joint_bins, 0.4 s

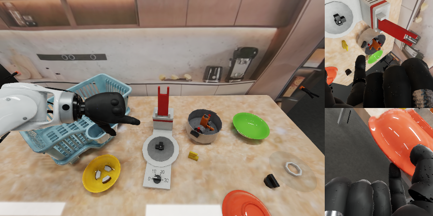R joints -87 -18 -11 -89 128 -49 29, 162 -337 11, 90 36 26, -24 -10 96, 36, tips -9 -131 187, -9 -169 186, -10 -141 106, 3 -138 95, 18 -131 88. L joints 35 -26 -24 -104 73 -33 18, 451 128 258, 8 -16 -98, 43 -89 18, 64, tips -25 116 187, -20 195 186, -14 141 92, 4 140 85, 17 139 82. Camera 170 -9 615, 70 1 -71, 1 -100 0

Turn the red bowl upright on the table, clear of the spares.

111 142 149 111 114 130 119 97 128 128 128 128 128 128 128 128 128 128 128 128 128 128 128 128 128 128 128 128 128 128 178 128 128 128 128 128 128 128 128 128 128 128 128 128 128 128
